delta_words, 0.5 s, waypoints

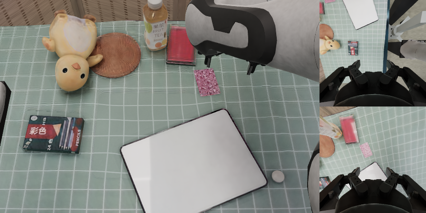R 157 705 511, 0 100 0, 97 0 -22, 85. L -270 557 222, 1 100 0, 2 0 -100, 85. Camera 867, 0 87 50, 100 0 0

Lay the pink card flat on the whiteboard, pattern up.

R left 28 down 117 away 62 ccw 24
